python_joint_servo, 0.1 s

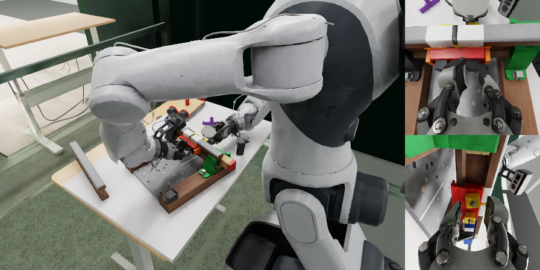R joints -46 -50 -7 -77 -142 45 -10, 307 4 94, 26 96 -2, -8 4 100, 40. L joints 2 -58 51 -73 52 -27 46, 328 95 94, -21 -83 -52, -97 26 -2, 20. Camera -114 660 698, 44 -67 -60, -83 -55 0
right.servo_j([-0.811, -0.868, -0.124, -1.339, -2.476, 0.787, -0.168])
right.gripper.move(0.040)
left.servo_j([0.035, -1.019, 0.898, -1.271, 0.914, -0.469, 0.802])
left.gripper.move(0.020)

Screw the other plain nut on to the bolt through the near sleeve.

right.servo_j([-0.856, -0.870, -0.064, -1.339, -2.498, 0.762, -0.190])
right.gripper.move(0.000)
left.gripper.move(0.000)
